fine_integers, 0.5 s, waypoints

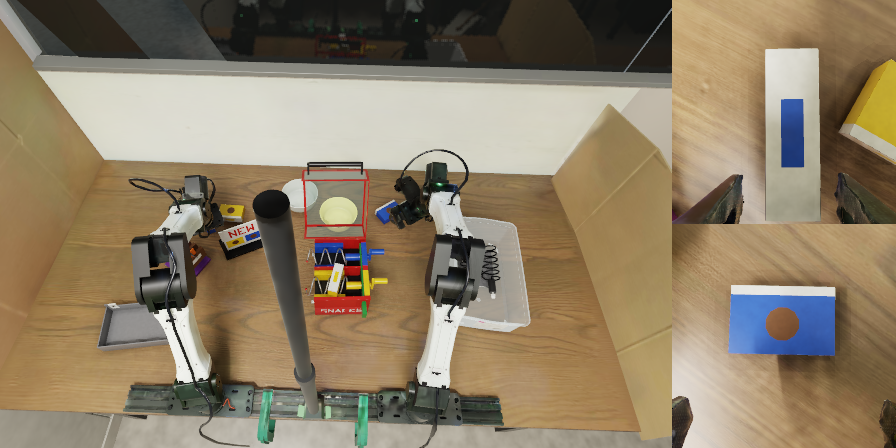R 536 -241 79, 39 30 -87, 60 -80 -1, 92. L 486 363 52, 42 23 -88, 48 -88 -1, 45. Camera -112 -36 1008, 54 0 -84, 3 -100 2
53578,-24056,7858,-27454,-9044,-7141,9153,48613,36270,5244,-28389,-7160,-7215,4548

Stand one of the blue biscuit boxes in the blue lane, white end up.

53583,-24040,7867,-27501,-9006,-7138,9246,49973,36810,4551,-28317,-7168,-7555,4528
